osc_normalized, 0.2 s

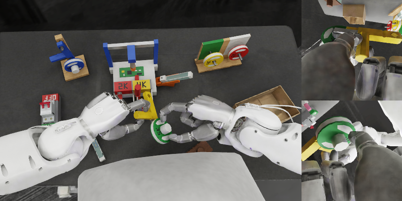R 334 -22 207, -27 85 -46, -92 -37 -14, 37, tips -41 -71 200, -39 -115 198, -16 -72 106, 1 -77 95, 21 -84 84. L 372 43 196, 22 -69 -69, 79 -29 54, 17, tips -42 82 195, -41 109 195, -17 71 106, 1 78 96, 18 81 87. Camera 158 26 840, 37 0 -93, -1 -100 0

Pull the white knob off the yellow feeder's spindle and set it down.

[-0.007, 0.020, -0.019, 0.000, 0.000, 0.000, 0.76, 0.018, -0.040, -0.015, 0.014, 0.039, -0.013, 0.000, 0.000, 0.000, 0.000, 0.000, 0.000, 0.000, 0.000, 0.000, 0.000, 0.000, 0.000, 0.000, 0.000, 0.000, 1.00, 0.000, 0.000, 0.000, 0.000, 0.000, 0.000, 0.000, 0.000, 0.000, 0.000, 0.000, 0.000, 0.000, 0.000, 0.000]
